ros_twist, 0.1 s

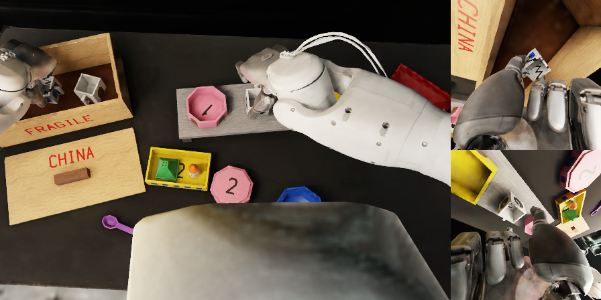R 507 -1 92, 0 0 -100, -99 -15 0, 67, tips -63 -52 202, -62 -132 203, -28 -75 100, -8 -78 93, 10 -86 82. L 512 452 66, -1 35 -94, 100 9 3, 43, tips -50 70 197, -50 125 198, -26 77 97, -6 79 93, 13 86 84. Camera 175 37 783, 30 2 -96, 6 -100 0

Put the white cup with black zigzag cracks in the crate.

right_twist: {linear: {x: 0.000, y: 0.000, z: 0.000}, angular: {x: 0.00, y: 0.00, z: 0.00}}
right_gripper: {position: 0.068}
right_thumb: {thumb_x: 0.000, thumb_y: 0.000, thumb_z: 0.000}
right_index: {index_x: 0.000, index_y: 0.000, index_z: 0.000}
right_middle: {middle_x: 0.000, middle_y: 0.000, middle_z: 0.000}
right_ring: {ring_x: 0.000, ring_y: 0.000, ring_z: 0.000}
right_little: {little_x: 0.000, little_y: 0.000, little_z: 0.000}
left_twist: {linear: {x: 0.007, y: 0.005, z: -0.016}, angular: {x: 0.00, y: 0.00, z: 0.00}}
left_gripper: {position: 0.000}
left_thumb: {thumb_x: 0.000, thumb_y: 0.000, thumb_z: 0.000}
left_index: {index_x: 0.000, index_y: 0.000, index_z: 0.000}
left_middle: {middle_x: 0.000, middle_y: 0.000, middle_z: 0.000}
left_ring: {ring_x: 0.000, ring_y: 0.000, ring_z: 0.000}
left_little: {little_x: 0.000, little_y: 0.000, little_z: 0.000}
